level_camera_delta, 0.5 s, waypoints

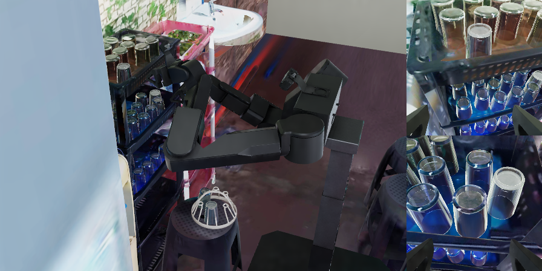R -120 1031 1809, -82 50 28, 32 1 95, 66. L -164 772 1506, -72 38 58, 63 -1 78, 71. Camera 1137, 0 56 83, 100 0 0

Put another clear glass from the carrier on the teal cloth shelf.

R525477486506504514501 L500500500500500500501
